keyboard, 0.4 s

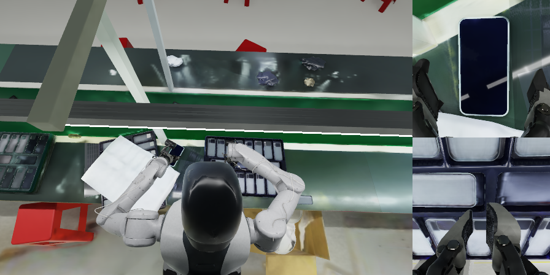R 182 1235 317, 1 100 0, 100 -1 -3, 14. L -209 1249 384, 23 76 61, 90 8 -43, 100. Camera 1323, 1 93 37, 100 -1 0

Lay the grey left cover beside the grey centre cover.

R> a5 w2 x1 L> x1
